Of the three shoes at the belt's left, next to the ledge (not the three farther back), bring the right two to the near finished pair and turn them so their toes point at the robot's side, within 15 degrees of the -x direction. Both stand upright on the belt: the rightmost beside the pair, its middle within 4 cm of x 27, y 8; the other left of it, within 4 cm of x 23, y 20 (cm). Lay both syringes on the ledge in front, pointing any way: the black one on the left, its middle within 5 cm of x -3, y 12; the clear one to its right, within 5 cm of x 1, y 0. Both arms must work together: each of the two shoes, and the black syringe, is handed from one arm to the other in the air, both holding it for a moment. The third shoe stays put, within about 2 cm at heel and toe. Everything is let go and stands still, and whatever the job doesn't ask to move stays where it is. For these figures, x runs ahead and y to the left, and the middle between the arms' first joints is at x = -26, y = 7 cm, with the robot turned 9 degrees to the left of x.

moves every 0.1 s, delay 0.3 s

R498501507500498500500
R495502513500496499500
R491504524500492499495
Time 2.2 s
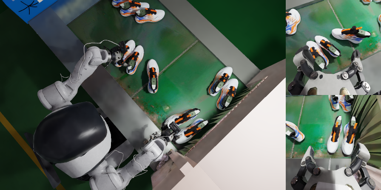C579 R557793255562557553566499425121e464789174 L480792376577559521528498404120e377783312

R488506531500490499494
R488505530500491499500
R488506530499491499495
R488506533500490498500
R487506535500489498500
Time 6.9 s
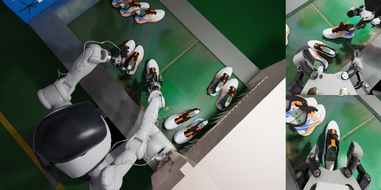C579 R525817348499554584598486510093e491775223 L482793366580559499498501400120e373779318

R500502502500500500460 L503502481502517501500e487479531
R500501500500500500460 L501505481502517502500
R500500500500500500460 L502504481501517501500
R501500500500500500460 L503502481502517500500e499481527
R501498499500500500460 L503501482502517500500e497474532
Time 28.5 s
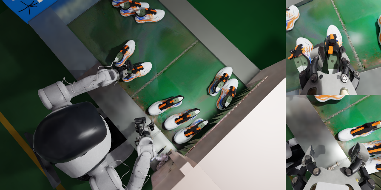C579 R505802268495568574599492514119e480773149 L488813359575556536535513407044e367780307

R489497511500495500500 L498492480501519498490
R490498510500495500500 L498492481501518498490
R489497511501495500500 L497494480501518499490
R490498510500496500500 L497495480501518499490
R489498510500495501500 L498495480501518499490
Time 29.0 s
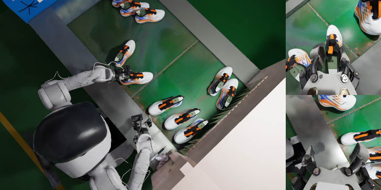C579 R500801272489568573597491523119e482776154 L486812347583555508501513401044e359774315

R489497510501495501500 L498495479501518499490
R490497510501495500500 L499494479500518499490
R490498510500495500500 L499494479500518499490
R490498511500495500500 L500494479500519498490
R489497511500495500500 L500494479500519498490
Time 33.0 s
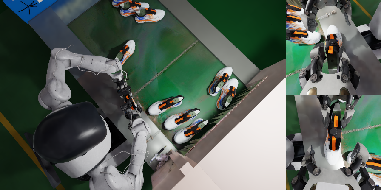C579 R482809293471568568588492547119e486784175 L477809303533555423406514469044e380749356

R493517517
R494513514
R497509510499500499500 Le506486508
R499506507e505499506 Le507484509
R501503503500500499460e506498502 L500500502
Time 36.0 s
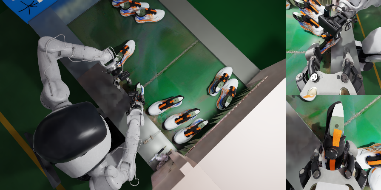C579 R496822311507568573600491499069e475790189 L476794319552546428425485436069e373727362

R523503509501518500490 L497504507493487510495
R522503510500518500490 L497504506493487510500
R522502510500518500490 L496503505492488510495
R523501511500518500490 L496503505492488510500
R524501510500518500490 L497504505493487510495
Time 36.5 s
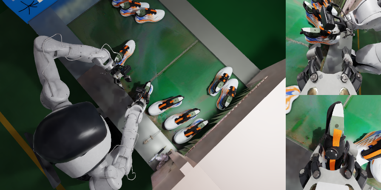C579 R508824315531568567593491466069e469790198 L478792324563545437448464423061e369724362

R524501511501518500490 L497504505493487510500
R524501511501518500490 L496503505492488510495
R523501510500518500490 L496503505492488510500
R522501510500517500490 L497502505492488509495
R522501511500516499490 L498502504492488509500
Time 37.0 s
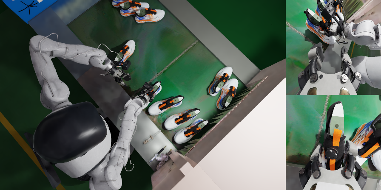C579 R520825319552568552576492436069e465788211 L479791328571546447477445420054e366721360

R518504509500513499490e509487525 L498502504493489509495
R514507507500510500490e510489519 L498501502494491507500
R508509504500505499490 L498501501497495504500
R503509504 L497503499498498503500
R502509502 L497503499
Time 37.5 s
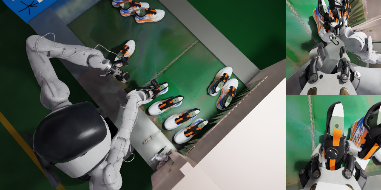C579 R531828323564568535554492416069e466783225 L480791332575551458505432427047e364719360

R502505501 L497503499
R501502501 L497503498
R500503502 L497503498
R500505502 L497503499
R500505501 L498502499
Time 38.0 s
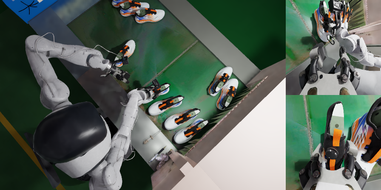C579 R532833324565568534552492415069e467781228 L480790333576552460510430429046e363718359

R501503501500500499535e506499501 L499502500
R501503501500500499535e507499501
R501503500499500499529
R500505497498500500510
R499504498
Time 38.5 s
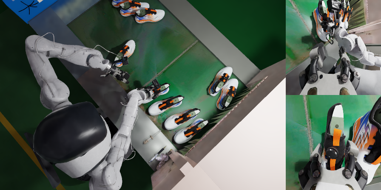C579 R532834325566567534552493415083e467781228 L480791333575552460510431429046e363718359

R499503498
R499503498
R500503498
R500502498
hold
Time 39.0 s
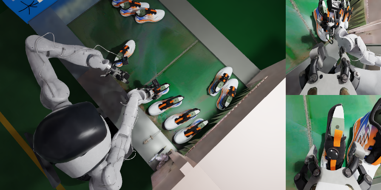C579 R533835325566567534552492415102e468781229 L480791333575552460510431429046e363718359

hold
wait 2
R496494498
R492488496
R484473493
R477462489
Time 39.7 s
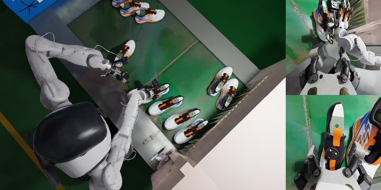C579 R532835324566567533552491415102e468781228 L480791333575552460510431429046e363718359

R476459485
R478463480501499501500
R486476473499499502493e485510479
R493486469499499502492e480510477
R496496473499501503495
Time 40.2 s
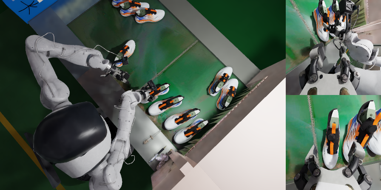C579 R523820318566568533552491415102e466785220 L480791333575552460510431429046e363718359

R501501472499501502489
R504504468499500502490
R506507463498500503493e485506474
R504504477e482503487
R503505476499501502490
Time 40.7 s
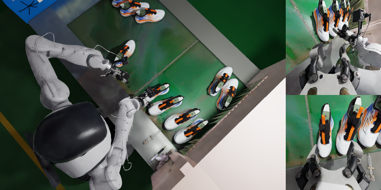C579 R520815304563571532553491416090e461789210 L480791333575552460510431429046e363718359

R504505470499499502490
R507507463498500503494
R505505475e488501486
R504504476498500501489e486500487
R503506470498500503489
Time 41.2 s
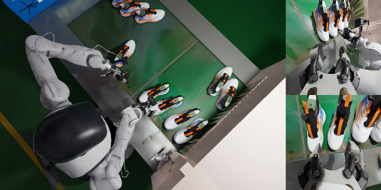C579 R522818289560574531555490417078e457791199 L480791333575552460510431429046e363718359

R506507463498500503493
R505504475
R505504475498500501490e490498486
R505505470498499502490e488497483
R506507463498500503494
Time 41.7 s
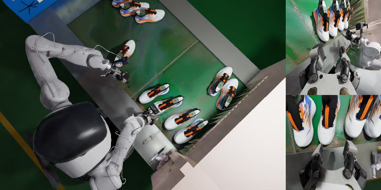C579 R524820274557577529556489418067e453791188 L480791333575552460510431429046e363718359

R505504475
R505504475498501501489
R505505469498500502489
R507506463498500502494
R505504475e492496487
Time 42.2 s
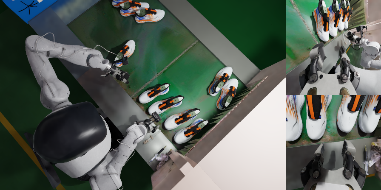C579 R526823261554580527558489419056e450790180 L480791333575552460510431429046e363718359

R504505479498500501492e491496491
R503506480499500502492
R504506480499501501494
R503505483
R502503489499500501500
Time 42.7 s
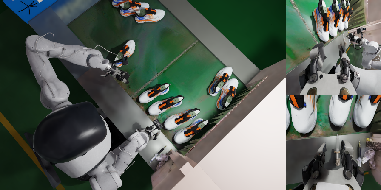C579 R527826248551582525559488420043e447788172 L480791333575552460510431429046e363718359

R502504493
R502505495
R501507495
R501508495
R501507496
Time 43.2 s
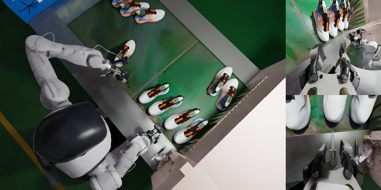C579 R528828242550583524559488420040e446786168 L480791333575552460510431429046e363718359

R501507497
R501507499
R500505499
R500502499
hold
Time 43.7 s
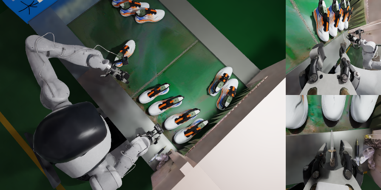C579 R529831241550583524559488420040e445786167 L480791333575552460510431429046e363718359

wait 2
R500503499
R499505499499500501500
R497509498498500503500
R496512498498501503500
R497514499498501504500
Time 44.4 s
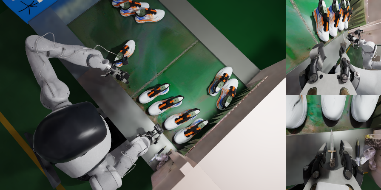C579 R528832240550583524559488420040e445786167 L480791333575552460510431429046e363718359

R497515500497500504500
R499513501497500503500
R499512502498501503500
R500510502499501503500
R500508501499500502500
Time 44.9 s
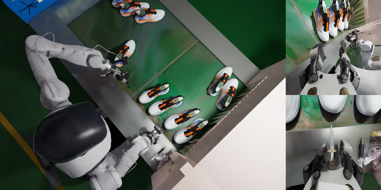C579 R527839239545587519559488420040e446786168 L480791333575552460510431429046e363718359

R500505501499500501460
R500503501499500501460
R500501502500500501474
R500500502500500500487
R499498502500500500487
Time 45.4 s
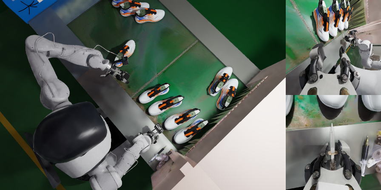C579 R527843239542589517559488420020e448787170 L480791333575552460510431429046e363718359

R498496502500500500487
R497490503
R496485504
R492484508501498500490
R487485511501495500490
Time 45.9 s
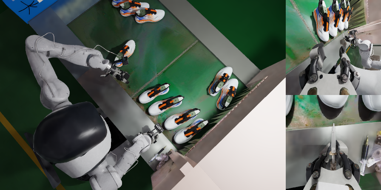C579 R526842239541590516559487420013e448787170 L480791333575552460510431429046e363718359

R478490516501489500490
R472495520500485500490
R481499512500491500490
R481500513500490500490e494498498
R474501517500485500490e495498496
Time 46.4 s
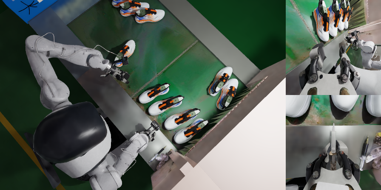C579 R519836245539590521567488427013e447787169 L480791333575552460510431429046e363718359

R476501516501488501490
R479501514501489500490
R479501515500488500490
R479502514500489500490
R489500508500494499490
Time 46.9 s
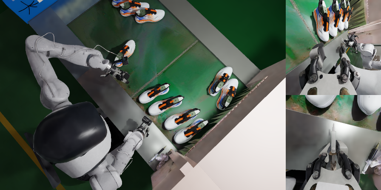C579 R508837252533590529581488443013e446786167 L480791333575552460510431429046e363718359

R491504505500495500490
R491506506500494500490
R491507506500495500490
R494504504500497500490
R497505502
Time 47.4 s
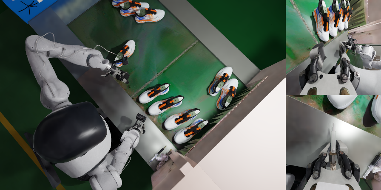C579 R501838257529589534589488455013e447786166 L480791333575552460510431429046e363718359

R500506501
R500507500
R500507500
R500504500
R500503500500499500529
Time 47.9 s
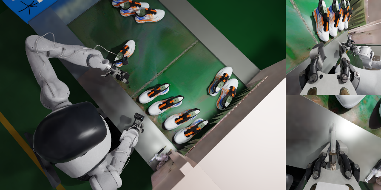C579 R499841259528589535590488459013e447786166 L480791333575552460510431429046e363718359

R500504500500499500529
R500504500499500500523e495500503
R500501500500500500505e495500504
hold
hold
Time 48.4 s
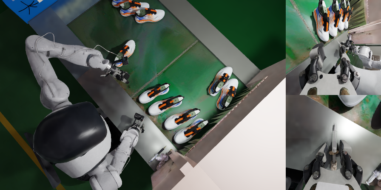C579 R499843259528589535591488459038e447786166 L480791333575552460510431429046e363718359

hold
hold
R500496500
R500492500
R501481500
R502473498
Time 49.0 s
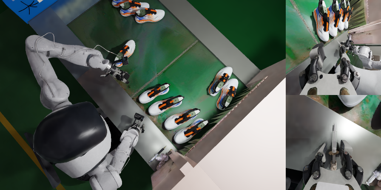C579 R499843259527590535591488459041e446786166 L480791333575552460510431429046e363718359

R507476486501503499500
R512483474501506499500
R513492466500506499500
R513497465501506499500
R513500464501506499500
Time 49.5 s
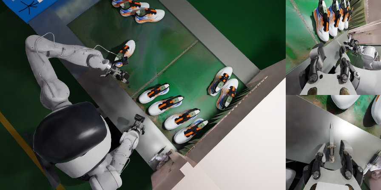C579 R500834255528589535589489457041e445784164 L480791333575552460510431429046e363718359

R509500476500504499500
R509500476500504499500
R511499471501505499500
R513501463500506499500
R509500475500504499500
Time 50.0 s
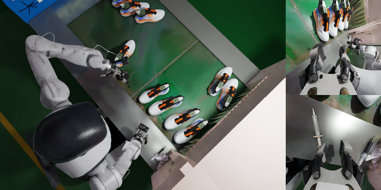C579 R505833239532589533585488448041e441778153 L480791333575552460510431429046e363718359

R509500475500504499500
R511499471501505499500
R513500464500506499500
R509500475500504499500
R509500475500504499500
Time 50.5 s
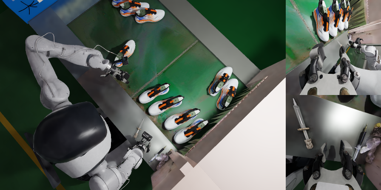C579 R510833225536588532580489441041e437770145 L480791333575552460510431429046e363718359

R511500470500505499500
R513501465500506499500
R509502475500505499500
R507502478499504499500
R507500481500503500500
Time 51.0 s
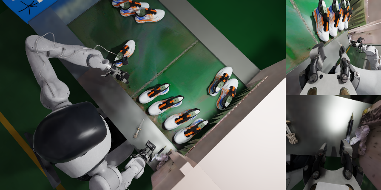C579 R516833210540587529574488434041e433763141 L480791333575552460510431429046e363718359

R507500482500503500500
R506500485500503499500
R504501488
R503501491501502500500
R502500495
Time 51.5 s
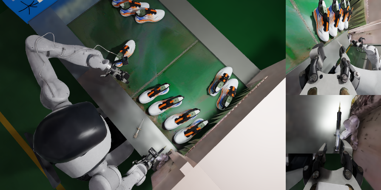C579 R519834200542587526570487430041e430760139 L480791333575552460510431429046e363718359

R502500495
R503500494
R503500493500502500500
R503500493
R502500495
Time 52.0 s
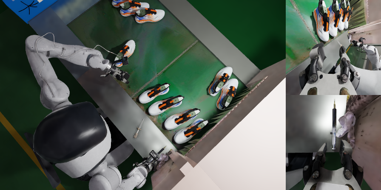C579 R520834196543586526568488428041e429758139 L480791333575552460510431429046e363718359

R501500498
hold
hold
hold
R501502500
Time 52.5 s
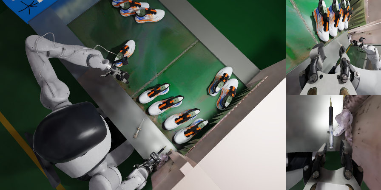C579 R521834194543587525567488427041e429758139 L480791333575552460510431429046e363718359

R501505500499501500500
R500510502498501502500
R499513504497501503500
R500514503497500503500
R500514504498500503500
R501512502498501502500
R501509503498500502500
